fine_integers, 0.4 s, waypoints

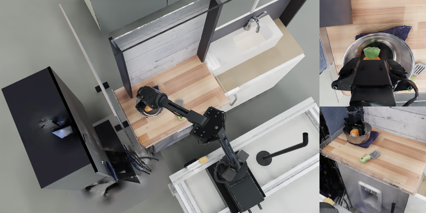R 348 155 43, 1 -1 -100, -4 -100 1, 51. Camera 35 267 1152, 25 -13 -96, -47 -89 0
34833,15491,4287,31311,-632,146,5100

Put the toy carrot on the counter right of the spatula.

34844,15524,4741,31257,-768,130,2320
